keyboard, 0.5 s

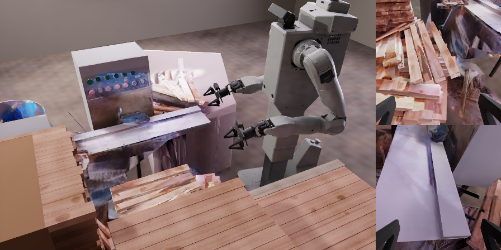R 130 1126 1948, -91 38 -16, -29 -30 91, 89. L 222 1112 1462, -92 35 -16, -18 -2 98, 89. Base. Head 3 58. Camera 1240, 0 56 83, 100 0 0

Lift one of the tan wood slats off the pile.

B 23 -9 0.5
